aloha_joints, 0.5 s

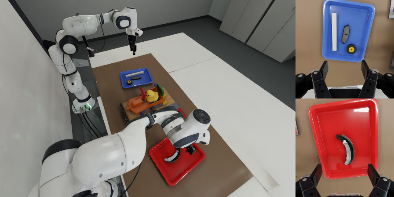R joints 0 -5 -1 -119 0 114 -1, 530 -410 204, 0 0 -100, 2 -100 0, 88. L joints -3 1 4 -92 -2 91 7, 556 456 323, -7 -2 -100, -4 -100 2, 69. Camera 245 -528 951, 26 55 -79, 90 -43 0
[-0.058, 0.018, 0.067, -1.598, -0.031, 1.585, 0.118, 0.79, 0.008, -0.088, -0.026, -2.072, -0.004, 1.998, -0.019, 1.00]

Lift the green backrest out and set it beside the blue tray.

[-0.116, 0.043, -0.001, -1.584, -0.082, 1.611, 0.285, 0.48, 0.009, -0.077, -0.025, -2.062, -0.005, 1.995, -0.018, 1.00]
